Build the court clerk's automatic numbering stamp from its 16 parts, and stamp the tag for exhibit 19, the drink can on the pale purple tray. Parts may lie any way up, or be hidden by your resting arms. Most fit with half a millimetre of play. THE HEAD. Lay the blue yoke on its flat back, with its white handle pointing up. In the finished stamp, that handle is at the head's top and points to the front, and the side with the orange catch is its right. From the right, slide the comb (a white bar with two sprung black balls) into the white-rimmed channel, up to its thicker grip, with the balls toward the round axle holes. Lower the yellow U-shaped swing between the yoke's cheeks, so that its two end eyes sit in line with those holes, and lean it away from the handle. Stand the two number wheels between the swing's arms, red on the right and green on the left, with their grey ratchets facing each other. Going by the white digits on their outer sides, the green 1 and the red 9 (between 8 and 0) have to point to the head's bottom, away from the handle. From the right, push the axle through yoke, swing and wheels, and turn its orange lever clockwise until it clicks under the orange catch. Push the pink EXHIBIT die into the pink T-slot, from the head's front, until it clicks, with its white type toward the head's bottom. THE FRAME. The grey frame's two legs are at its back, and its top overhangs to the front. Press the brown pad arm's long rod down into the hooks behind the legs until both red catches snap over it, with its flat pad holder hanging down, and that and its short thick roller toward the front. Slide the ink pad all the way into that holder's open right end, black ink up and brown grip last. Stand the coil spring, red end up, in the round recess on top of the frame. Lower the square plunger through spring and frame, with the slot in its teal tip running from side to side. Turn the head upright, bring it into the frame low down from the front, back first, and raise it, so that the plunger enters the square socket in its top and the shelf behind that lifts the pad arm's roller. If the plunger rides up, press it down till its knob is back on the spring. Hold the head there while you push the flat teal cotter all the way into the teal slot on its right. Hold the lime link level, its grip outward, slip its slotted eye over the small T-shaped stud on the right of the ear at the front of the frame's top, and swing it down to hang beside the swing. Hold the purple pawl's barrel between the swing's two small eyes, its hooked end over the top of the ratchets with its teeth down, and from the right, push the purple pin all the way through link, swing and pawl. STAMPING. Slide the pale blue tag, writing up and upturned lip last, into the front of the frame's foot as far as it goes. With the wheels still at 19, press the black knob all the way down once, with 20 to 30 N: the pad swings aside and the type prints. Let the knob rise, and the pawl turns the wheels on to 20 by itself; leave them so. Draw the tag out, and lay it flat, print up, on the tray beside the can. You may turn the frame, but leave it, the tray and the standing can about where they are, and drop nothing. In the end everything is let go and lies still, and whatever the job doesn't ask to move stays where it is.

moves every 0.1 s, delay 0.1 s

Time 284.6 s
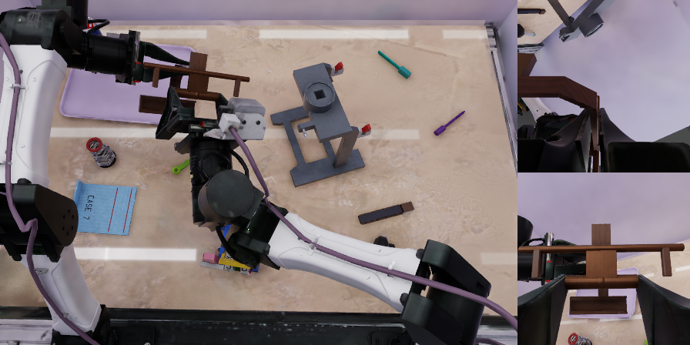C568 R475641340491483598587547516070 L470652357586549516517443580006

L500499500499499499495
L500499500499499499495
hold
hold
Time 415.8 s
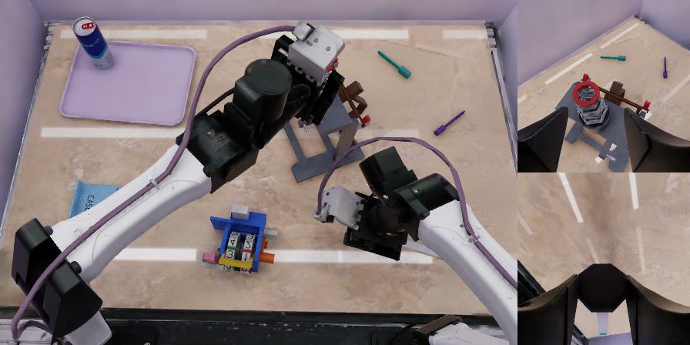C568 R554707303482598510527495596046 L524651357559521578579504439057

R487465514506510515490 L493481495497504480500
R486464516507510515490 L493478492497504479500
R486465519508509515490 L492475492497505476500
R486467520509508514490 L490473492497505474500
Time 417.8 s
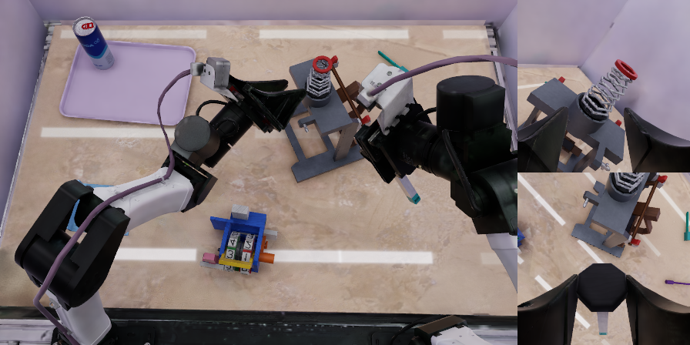C568 R541652329452559564570481569046 L513666359567476571547441435057

R483450535516510516490 L499509493
R484448535516510517490 L499510495
R484446535517510518490 L499508497
R484446535517509518490 L499503499
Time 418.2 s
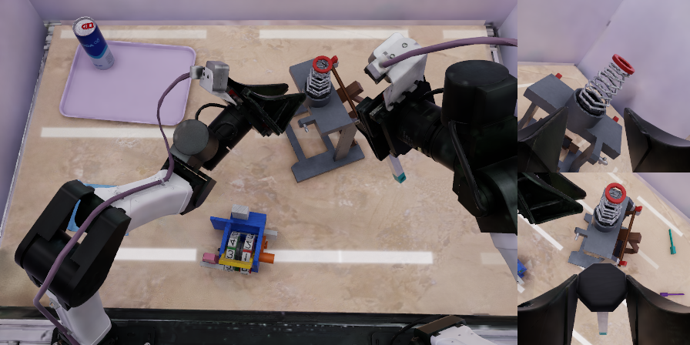C568 R538640335452547574577483561046 L513668358568477569546440435057

R483444534517509518490
R483441534517510519490
R484442533517510518490
R485441532518510519490
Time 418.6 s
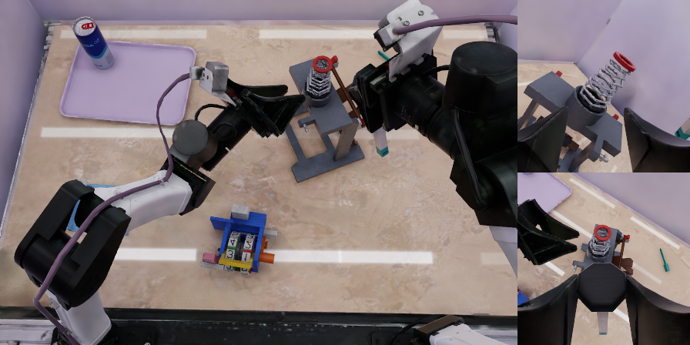C568 R534628341453532582584487553046 L512668358568477569546440435057

R486440532518510519490
R487441531518510519490
R485440533518509518490
R483441534518509518490
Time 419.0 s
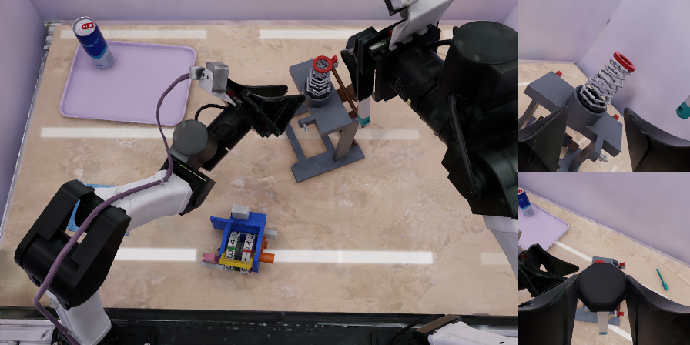C568 R531617347457518588589492545046 L512668358568477569546440435057

R484445532517508517490
R485455537515506514490
R488464538512505511490
R490469539511504509490
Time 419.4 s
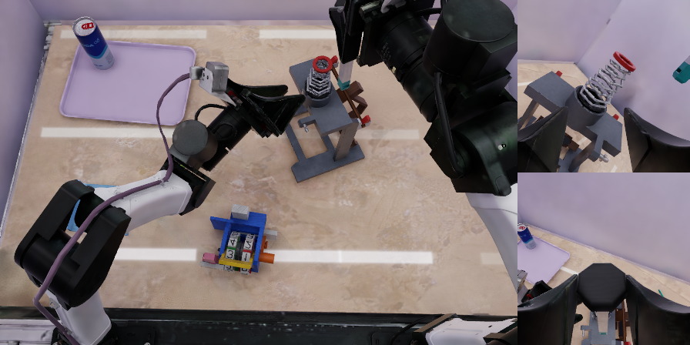C568 R526607356460507592592496540046 L512668358568477569546440435057

R492474536510504508490
R495477529509503507490
R497483520508502506490
R499486513508502506490
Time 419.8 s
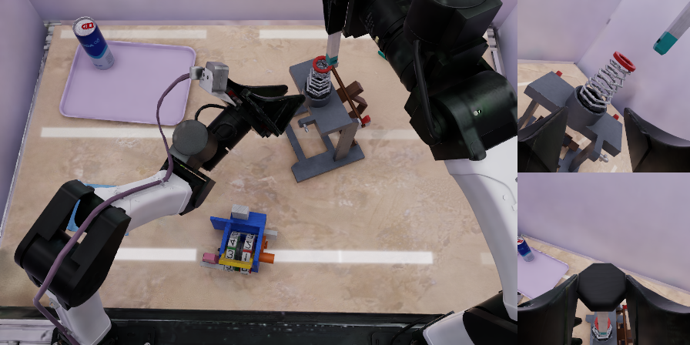C568 R523606363461505592592497539046 L512668358568477569546440435057

R500490509507501505490
R500493508506501505490
R500496506506501505490
R501494505506501505490
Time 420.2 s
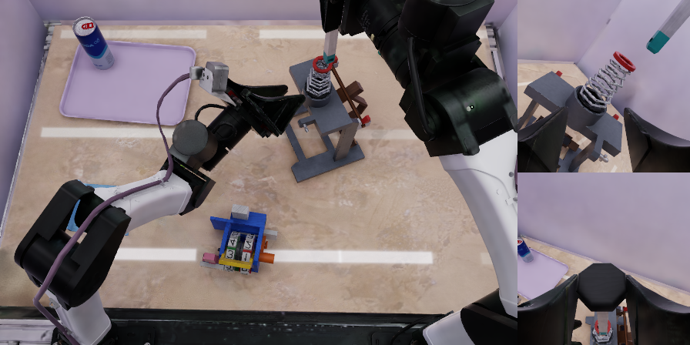C568 R523609364461506592592497539046 L512668358568477569546440435057

R502491503507501505490
R503483502508501506490
R504478501509501506490
R504476501510501507490
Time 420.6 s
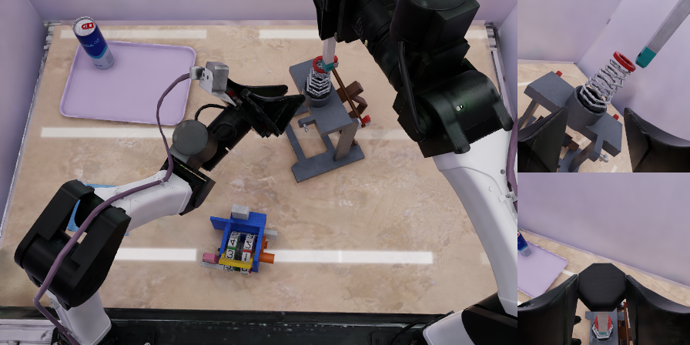C568 R522613365462509592592497539046 L512668358568477569546440435057

R504477501509502507490
R504478502509502506490
R503478502509502506490
R502479502508501506490
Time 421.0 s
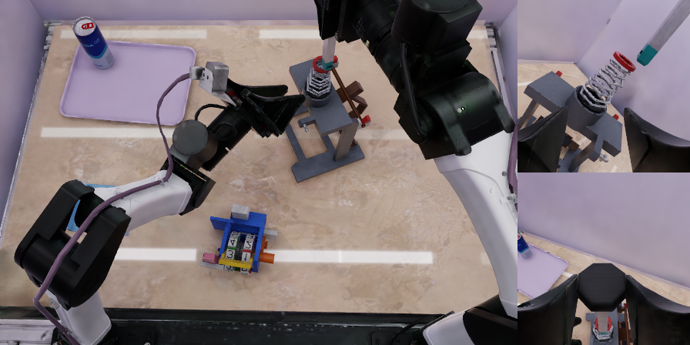C568 R523611364462506592592498539046 L512668358568477569546440435057

R502482502507501505490
R502485502506501504490
R502490502504501502490
R501495502
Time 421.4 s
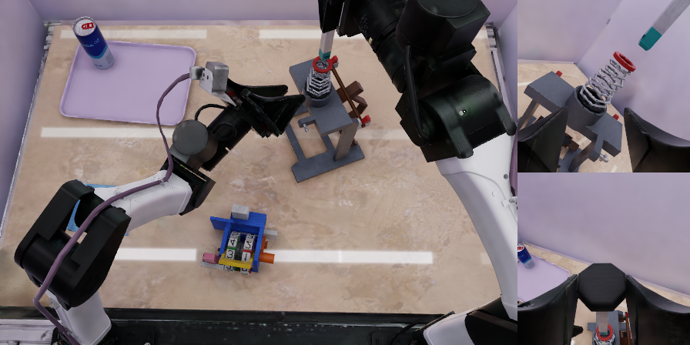C568 R523607364462500593593499538046 L512668358568477569546440435057

R500498501
R500500501
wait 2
R497504499501499500490
R494506498502498501490
R494506498
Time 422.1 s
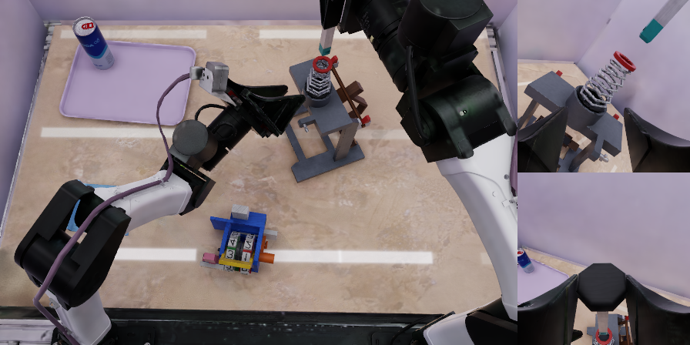C568 R523607365463498593593499537046 L512668358568477569546440435057

R496507498
R498504498501499500490
R499505497
R499507497499500500490
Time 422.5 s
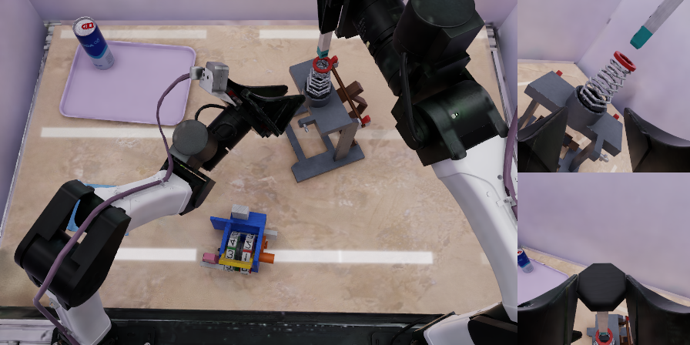C568 R523609365463498593593499537046 L512668358568477569546440435057

R500509498
R500507498
R499505498
R499502497
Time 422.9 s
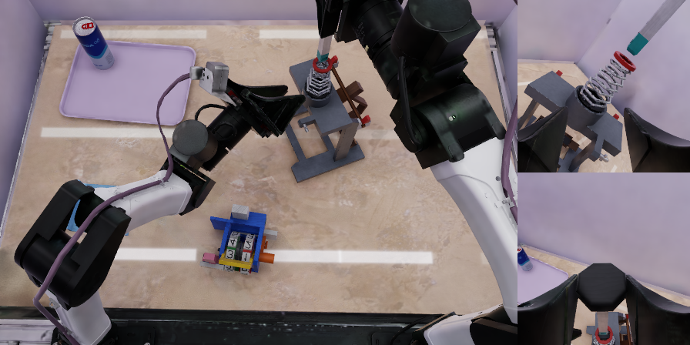C568 R523612365463499593593499537046 L512668358568477569546440435057

R499501497
R499501497
R499501497
R499501498
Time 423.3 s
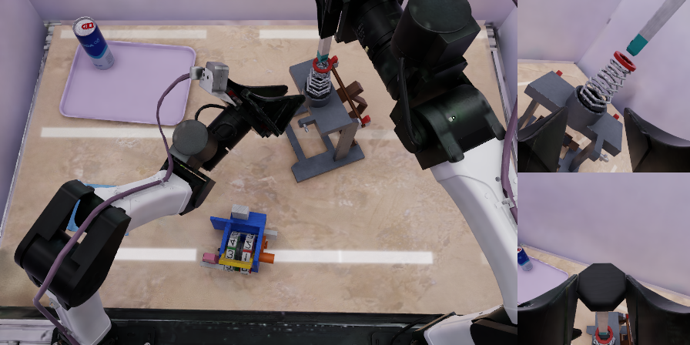C568 R523611365463499593593499537046 L512668358568477569546440435057

R499501498
hold
hold
hold
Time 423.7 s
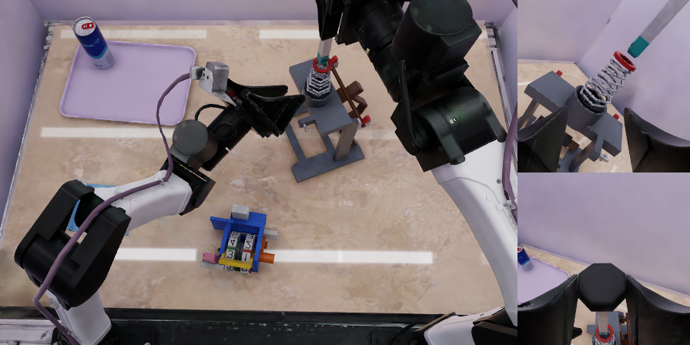C568 R523612365463499593593500537046 L512668358568477569546439435057

hold
R498501500501499500490
R497503500502499501490
R497507500
R497508500
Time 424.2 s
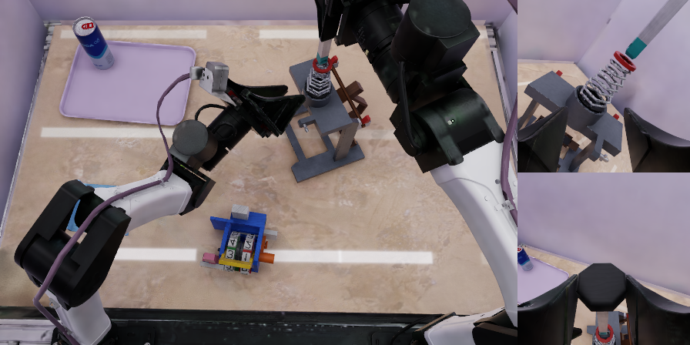C568 R523613365463498593593500537046 L512668358568477569546439435057

R498510500
R498512499
R498516499
R499517500
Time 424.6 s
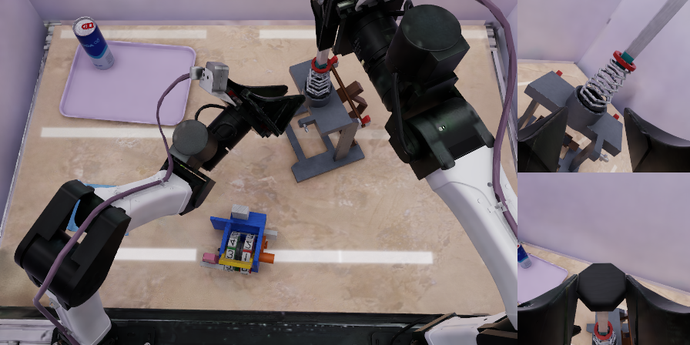C568 R523619365463499593593500537046 L512668358568477569546439435057

R498516500
R498514500
R499509500
R499505500
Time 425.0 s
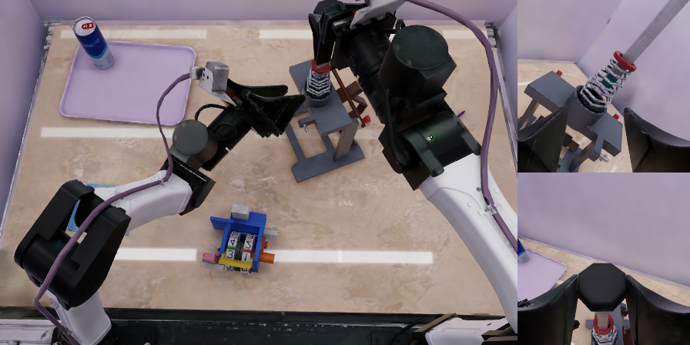C568 R523626365463499593593500537046 L512668358568477569546439435057

R500503500502500501490
R500503500
R501505501500500500490
R501507501
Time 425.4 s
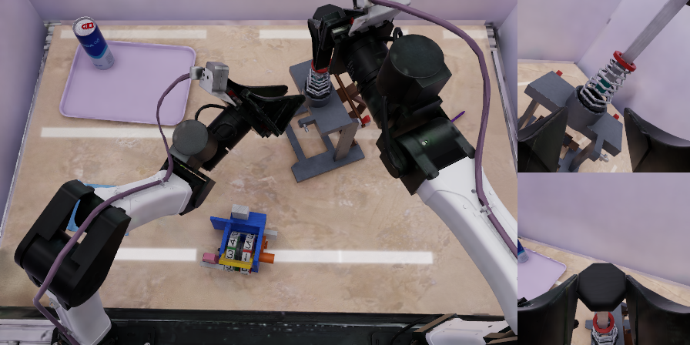C568 R523628365463498593593500537046 L512668358568477569546439435057

R501508501
R500507500
R499503500
hold
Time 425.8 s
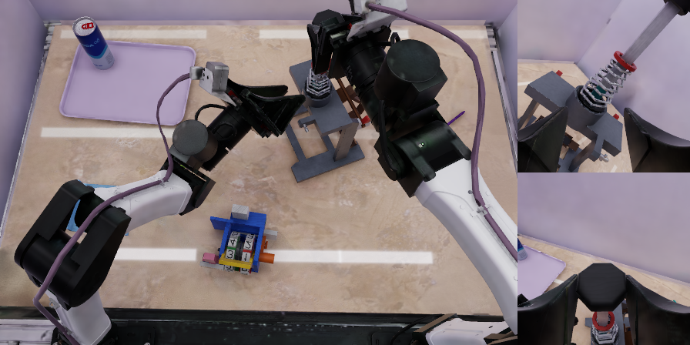C568 R523631365463499593593500537046 L512668358568477569546439435057

R500497500
R500498500
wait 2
R500500500
R500501500501500501490
R500504500
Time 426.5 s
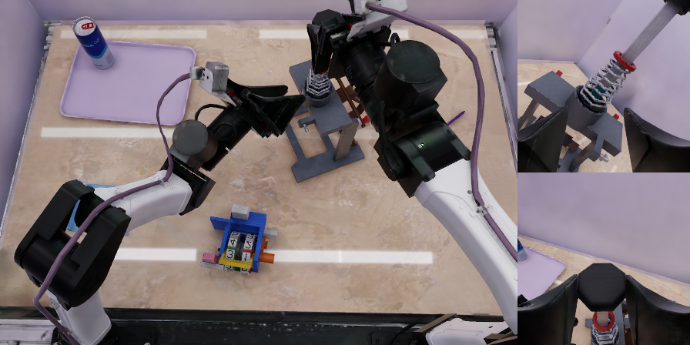C568 R523630365463498593593500537046 L512668358568477569546439435057

R500507500
R500509500
R500510501
R501510501499501499490
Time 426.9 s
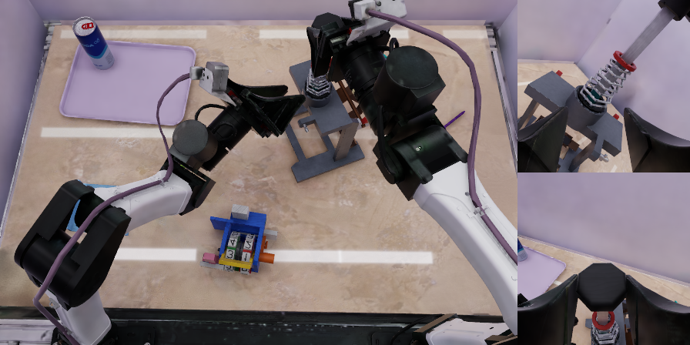C568 R523633364463498593593500537046 L512668358568477569546439435057

R501506501
R500506501
R500506501
R500506501
R501506501
R501506501
R501506501
R500506501
R500505501
R500505501
R500505501
R500505501
R500505501
R501505501
R502500503497501498490
R504495506495501497490
R504486506496501497490
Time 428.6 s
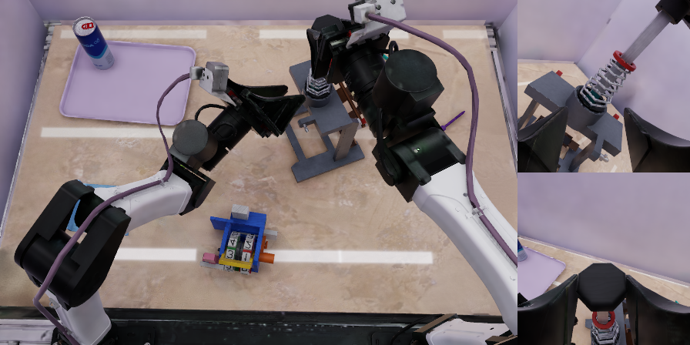C568 R523633364463499593593500537046 L512668358568477569546439435057

R503476506498501498490
R503480504503501500490
R502487501505500502490
R501496501504500501490
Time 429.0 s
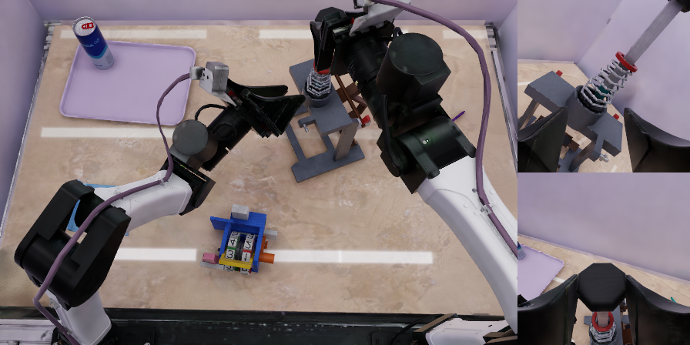C568 R524630365464501593593500536046 L512668358568477569546439435057

R499498500504499501490
R499493499504499502490
R498491499505499502490
R498490498504499502490
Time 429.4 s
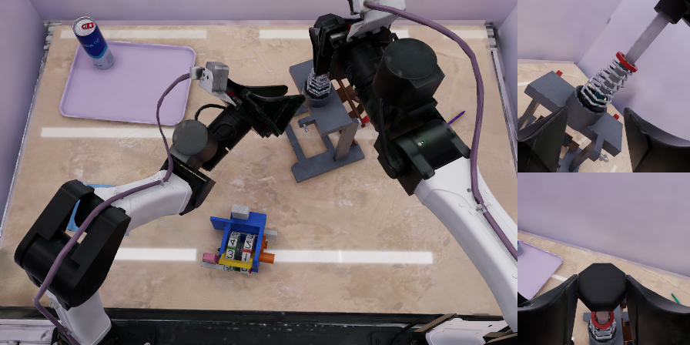C568 R524633365464502593593500536046 L512668358568477569546439435057

R498490498504499502490
R499490498503499501490
R500490498503499501490
R500490498503499501490
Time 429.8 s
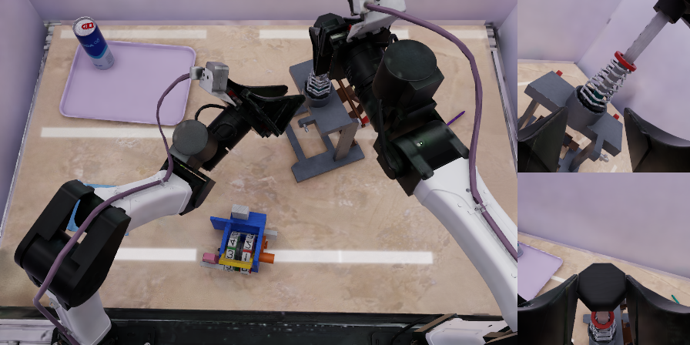C568 R524633365464502593593500536046 L512668358568477569546439435057

R499490498503499501490
R499490498503499501490
R500490498503499501490
R500491499503499501490
R500491499503499501490
R499492499503499501490
R499495499
R499497499
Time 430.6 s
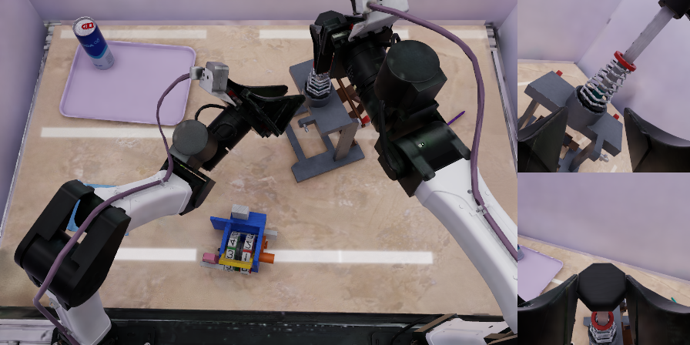C568 R524631365464499593593500536046 L512668358568477569546439435057

hold
hold
R499502500
R499502500
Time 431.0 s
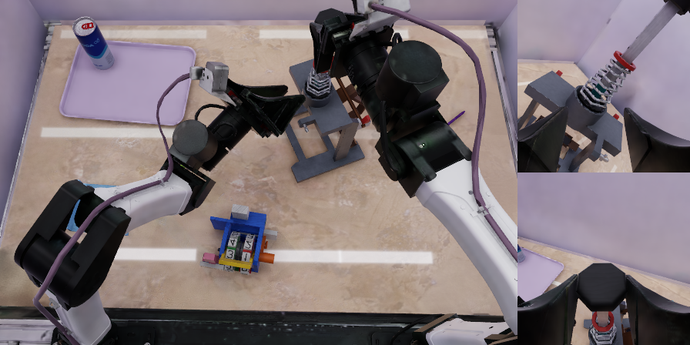C568 R524630365464498593593500536046 L512668358568477569546439435057

R500502500
R500502501
R500502501
R500502500
R500502501
R497504499500499501490
R494505498501499501490
R494509497
R496507498500499501490
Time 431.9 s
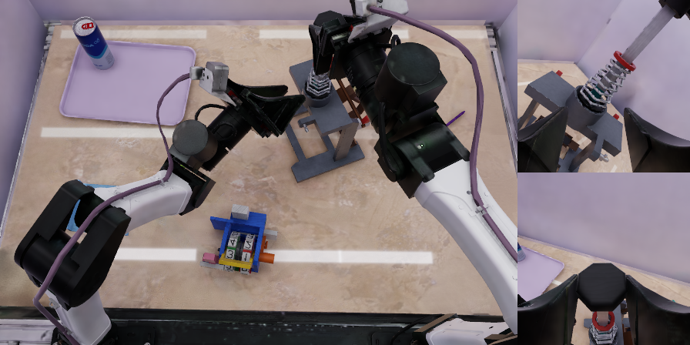C568 R523633365463499593593500537046 L512668358568477569546439435057

R496505497
R495502496
R498501498500500501490
R500500500
